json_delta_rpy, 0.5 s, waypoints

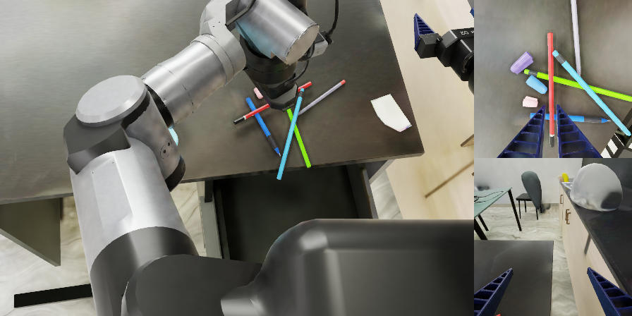R 532 -214 493, 94 15 -30, 16 -99 -2, 103. L 450 73 338, 11 -18 -98, -86 -52 0, 18. Camera 4 199 1160, 37 -7 -93, -2 -100 6

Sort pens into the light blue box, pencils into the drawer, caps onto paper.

{"left": {"position": {"x": 1.4, "y": -2.5, "z": -17.2}, "rotation": {"roll": 0.0, "pitch": 0.0, "yaw": 0.1}, "grip": 0.00}}
